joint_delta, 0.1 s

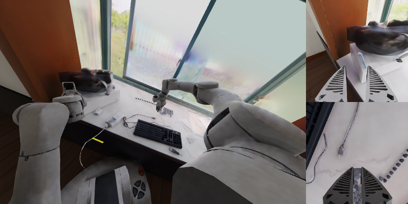R joints 39 -57 -118 -62 9 -7 63, 554 -512 58, 3 -13 -99, 100 -3 3, 23. L joints 49 -12 15 -131 -20 74 47, 602 147 191, 81 16 -57, 20 -98 0, 69. Base. Head -29 44. Camera 51 -3 653, 63 -51 -59, -40 -86 31

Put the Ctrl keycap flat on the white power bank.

R531498499388509359513495 L500500500500500500500501 B500500500 E500499
